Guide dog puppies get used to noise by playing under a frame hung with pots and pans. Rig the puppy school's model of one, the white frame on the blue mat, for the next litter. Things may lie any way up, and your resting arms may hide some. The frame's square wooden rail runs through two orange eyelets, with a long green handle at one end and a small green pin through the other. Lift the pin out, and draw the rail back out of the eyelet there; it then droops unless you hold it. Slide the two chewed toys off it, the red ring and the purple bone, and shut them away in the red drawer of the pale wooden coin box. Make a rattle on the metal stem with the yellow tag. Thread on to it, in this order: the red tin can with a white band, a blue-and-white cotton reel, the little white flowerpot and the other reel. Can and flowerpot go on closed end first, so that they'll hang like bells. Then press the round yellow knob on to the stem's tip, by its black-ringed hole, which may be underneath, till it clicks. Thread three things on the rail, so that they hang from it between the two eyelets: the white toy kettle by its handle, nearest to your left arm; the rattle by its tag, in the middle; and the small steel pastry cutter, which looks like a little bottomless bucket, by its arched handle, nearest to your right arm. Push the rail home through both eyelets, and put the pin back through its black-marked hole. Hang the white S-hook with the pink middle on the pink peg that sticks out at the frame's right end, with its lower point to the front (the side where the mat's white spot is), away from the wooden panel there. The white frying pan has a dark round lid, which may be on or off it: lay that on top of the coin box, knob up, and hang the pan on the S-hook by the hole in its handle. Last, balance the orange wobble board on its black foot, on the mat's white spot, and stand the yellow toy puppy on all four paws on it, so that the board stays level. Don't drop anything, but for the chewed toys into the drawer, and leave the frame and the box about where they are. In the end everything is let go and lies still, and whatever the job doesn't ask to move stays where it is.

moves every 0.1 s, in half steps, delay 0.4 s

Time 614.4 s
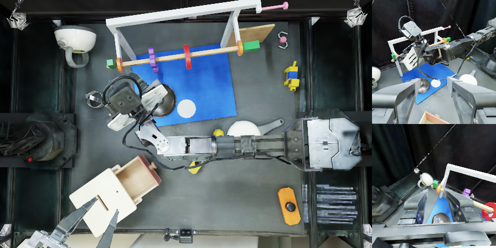C587 R456650289444528578581497559040 L463620218546534582412501548040

R489494495507502506500
R490492492
R490496490
R492492492
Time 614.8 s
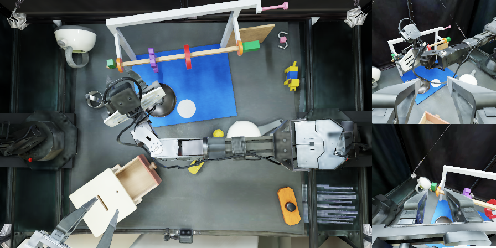C587 R455651291450522584586501551040 L463620218546534582412501548040

R490494492
R490494492
R492496492
R492496490
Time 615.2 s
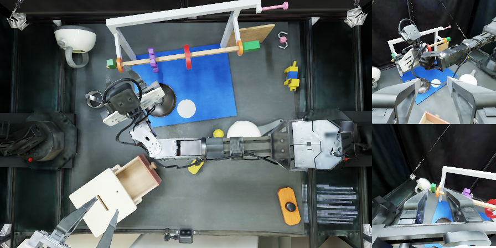C587 R455651291450521584586501551040 L463620218546534582412501548040

R492494490
R492494490
R492494492
R492494492
R492494492
R492494492
R492494492
R492494492
R492494492
R492494492
R492494492
R492494492
R492496492
R495498495
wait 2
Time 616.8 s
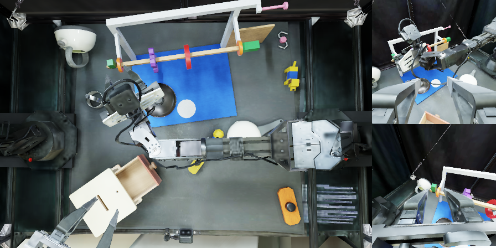C587 R454650291450520584586501551040 L463620218546534582412501548040

hold
R493508515498500500500
R488514528
R488518534497502497500
R493516541
R493514541
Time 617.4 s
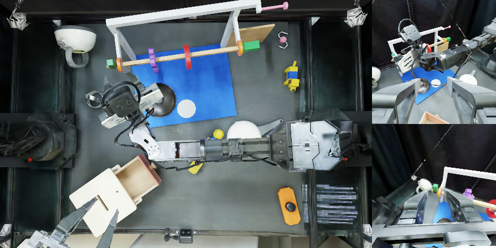C587 R453650290449519584586501552040 L463620218546534582412501548040

R494512536
R496510530
R496508526498502498500
R496508526
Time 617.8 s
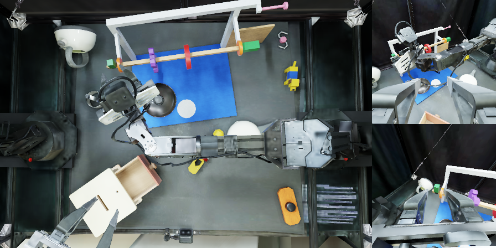C587 R451653294449521584586502552040 L463620218546534582412501548040

R496506528
R498508530
R501504525
R504508521
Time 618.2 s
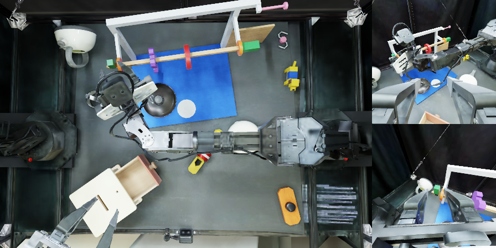C587 R449654296449521583586502552040 L463620218546534582412501548040

R504508519
R504510519
R504506519
R504506517
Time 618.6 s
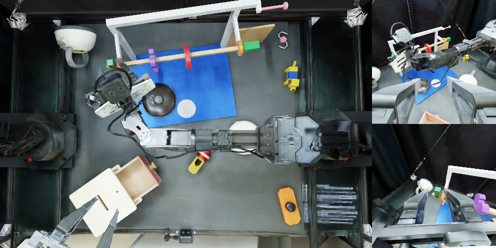C587 R449654297449521583586502552040 L463620218546534582412501548040

R504506517
R504506517
R506508520
R506506520
R506506520
R506506520
R506508520
R504508517
R504508517
R504506511
R504506509
R502506502
hold
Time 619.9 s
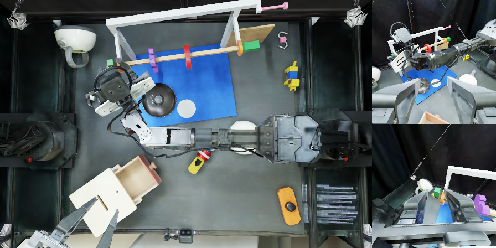C587 R449654298449521583586502552040 L463620218546534582412501548040

R499502494
R499502494
R499502494
R499504494
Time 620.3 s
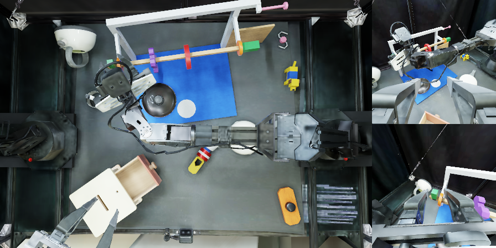C587 R449655300450522584586502551040 L463620218546534582412501548040

R497500493
R499502494
R496502489
R496502483500496498500
R494500478
R493500474
R495502476
R493502476
R493502476502496500467
R493500476502496500467
R491502476500494500481
R493504476500496500491
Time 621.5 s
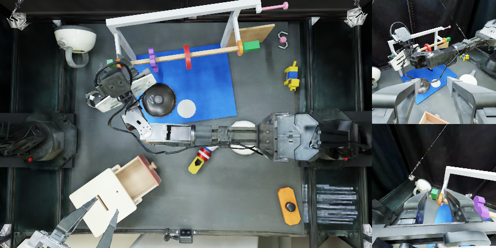C587 R449655300451522584586501550040 L463620218546534582412501548040

R493502478500496500491
R494502478500496500491
R494472478
R496442479
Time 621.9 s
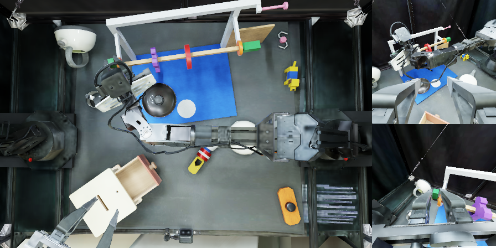C587 R449655300451522584586501550017 L463620218546534582412501548040

R514440454497496503490
R531448431497498505490
R538452420497498503490
R551466415483502502490
R565482420469506503490
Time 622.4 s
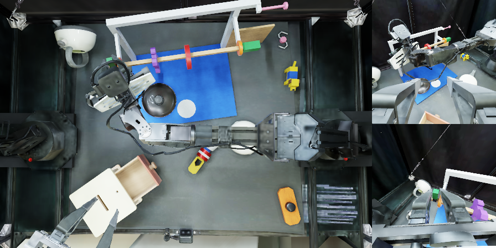C587 R450652300451523584586499550017 L463620218546534582412501548040

R552478440474504505490
R555496453473508502490
R562512458465512501490
R564534452459512499490
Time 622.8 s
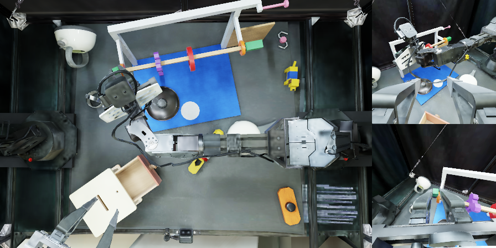C587 R456652290452531582587504549015 L463620218546534582412501548040

R565542465458516497490
R557538465457516501490
R550540466459516501490
R546542469459516501490
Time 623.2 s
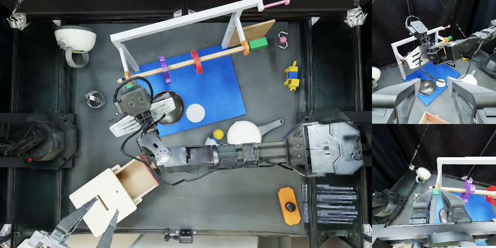C587 R466656282457547577590512542015 L463620218546534582412501548040

R541544470459518499490
R537546469459518499490
R534548468459518501490
R528548465459518501490
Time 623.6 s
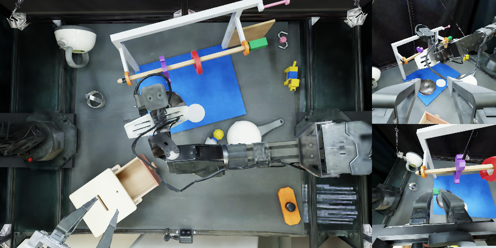C587 R474666276466566567594520528015 L463620218546534582412501548040

R524548464459518499490
R520550463461520500490
R520556463462520498490
R519560459460520495490
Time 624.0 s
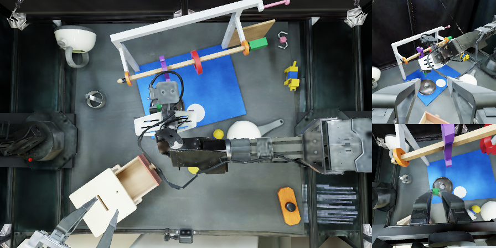C587 R480676271474582551597524510015 L463620218546534582412501548040

R519564461460520495490
R517564461460522495490
R517564461460522493490
R517562461461522491490
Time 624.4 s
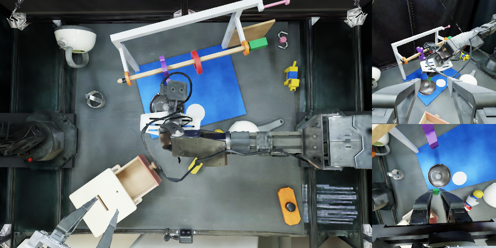C587 R484685265480592533597524492015 L463620218546534582412501548040

R517560459460522493490
R517560459460522493490
R515560458459522491490
R514560462461522491490
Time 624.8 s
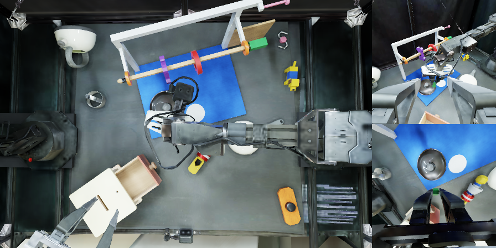C587 R486694259486598512595517473015 L463620218546534582412501548040

R513556468467520493490
R512544474475514494490
R508538481485508495490
R507534485493502496490
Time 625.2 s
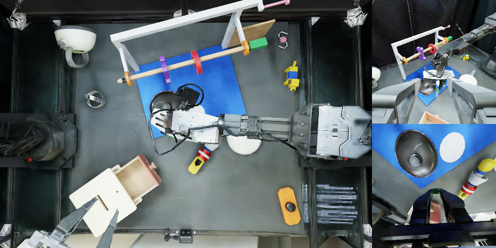C587 R488704253490599490590505458015 L463620218546534582412501548040

R507534487
R506528489
R506526489
R505522489
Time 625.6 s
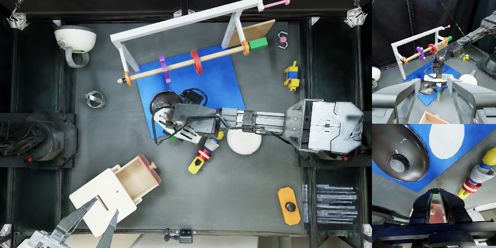C587 R489710251491598481587499451015 L463620218546534582412501548040

R505524489
R507524487
R509516488
R507512487
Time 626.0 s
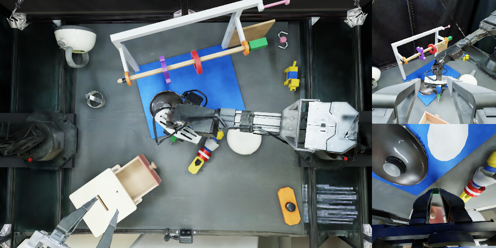C587 R489713251490598481587499451015 L463620218546534582412501548040

R506508489
R506508489
R506508489
R506508489
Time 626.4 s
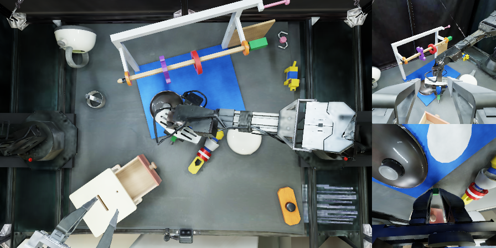C587 R489715251490598481587499451015 L463620218546534582412501548040

R506508489
R507508487
R504506491
R504504493
R504502493
R502502492
R500500492
R502502492
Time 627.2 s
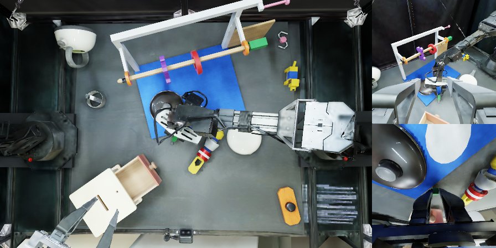C587 R490716251491598481587498451014 L463620218546534582412501548040

R501502494
R502502492
R502502492
R500500492
R501500494
R501500494
R500500492
R500500492
R501500494
R500500492
R500500492
R499488477498498502490
R492472459493498505490
R488476434486498509490
R481480420481498514490
R484492433483498513490
R489500455488500510490
R496508479493500505490
R498510489
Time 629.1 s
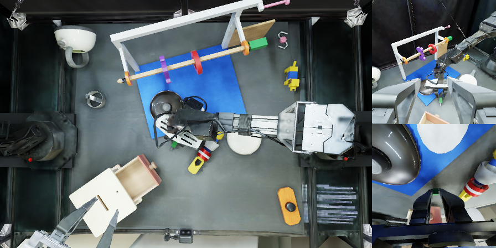C587 R489715242489596474587497451014 L463620218546534582412501548040

R499510494
R501506494
R502504492500500500521
R501502494500500500521
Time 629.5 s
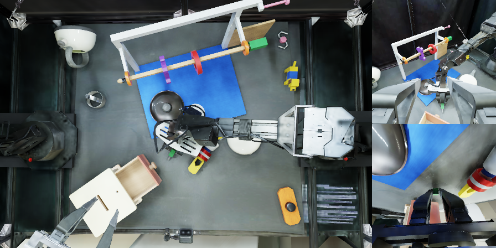C587 R487716237485594469587498451014 L463620218546534582412501548040

R501502494500500500515
R501500494
R501500494
R501500494
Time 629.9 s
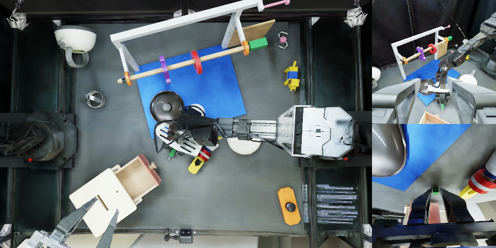C587 R487717237485594469587498451032 L463620218546534582412501548040

R501500494
R497468497502498502500
R494436499503498503500
R491442504514486503495
R488458508522474503495
R488476510529468500492
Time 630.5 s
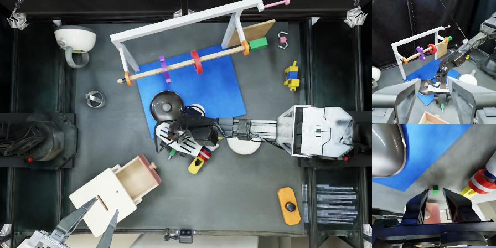C587 R487717238485594469587498451034 L463620218546534582412501548040

R492488510531466499494
R491494512531466499491
R491496512531466499494
R491498514531466499492
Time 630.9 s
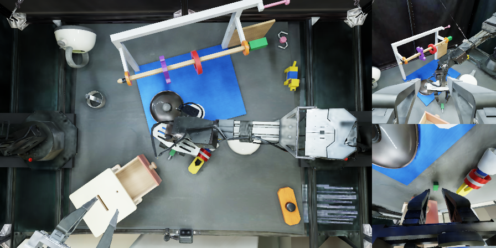C587 R487711239489597478592501462027 L463620218546534582412501548040

R493496515531466499494
R491494514533466499493
R490494516533466499495
R491496514531466499495
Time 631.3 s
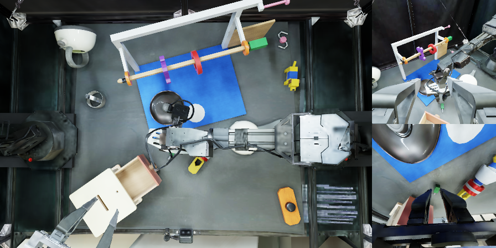C587 R487711242495600494598504482017 L463620218546534582412501548040

R489494514531466499500
R491502514529470498493
R492504510525474499495
R494502507516484501500
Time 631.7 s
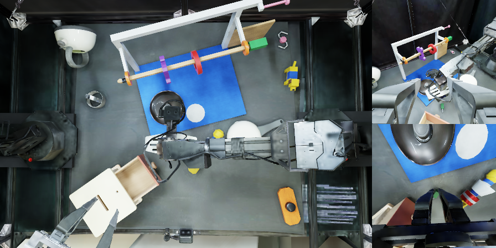C587 R487712245496599512600504504007 L463620218546534582412501548040

R495504503508492502500
R500510500
R502516500
R502516500
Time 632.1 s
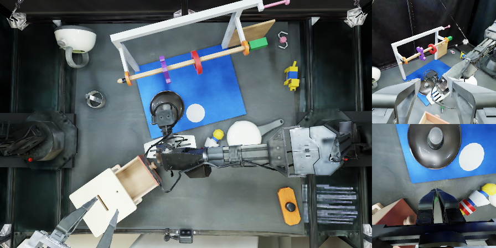C587 R486713248494597525598501519000 L463620218546534582412501548040

R500512500
R500506500
hold
hold
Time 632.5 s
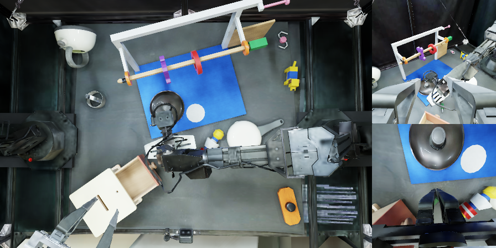C587 R486715248494596526598500520000 L463620218546534582412501548040

hold
hold
hold
hold
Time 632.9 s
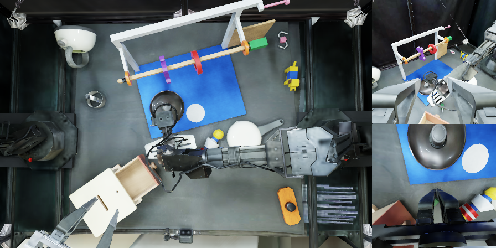C587 R486716248494596526598500521000 L463620218546534582412501548040

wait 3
R500504500
R500508500
R500510500
R500512500
R500508500
R500510500
